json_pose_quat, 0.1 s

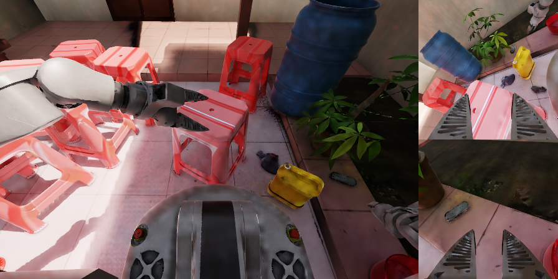R 249 -664 163, 37 -48 -80, -88 -45 -14, 58. L 442 42 522, 43 -69 -58, -82 -3 -57, 90. Base. Head 0 50. Camera 40 26 881, 64 0 -77, 0 -100 0
{"right": {"position": [0.249, -0.664, 0.163], "rotation": [0.106, 0.797, -0.514, 0.300], "gripper": 0.058}, "left": {"position": [0.442, 0.042, 0.522], "rotation": [0.054, 0.555, -0.693, 0.456], "gripper": 0.090}, "base": [0.000, 0.000, 0.000], "head": [0.000, 0.879]}

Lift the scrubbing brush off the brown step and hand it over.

{"right": {"gripper": 0.060}, "left": {"gripper": 0.089}, "base": [-0.003, -0.009, 0.017]}
